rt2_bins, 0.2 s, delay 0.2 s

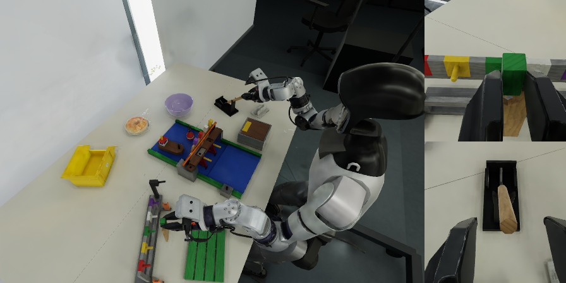R 359 -261 152, 79 -30 -53, -34 -94 1, 42. L 337 324 155, 83 47 -30, 49 -87 2, 12. Camera 143 435 701, 31 -56 -77, -88 -48 0

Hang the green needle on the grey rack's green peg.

0 128 128 128 128 128 128 126 130 130 127 127 131 127 255
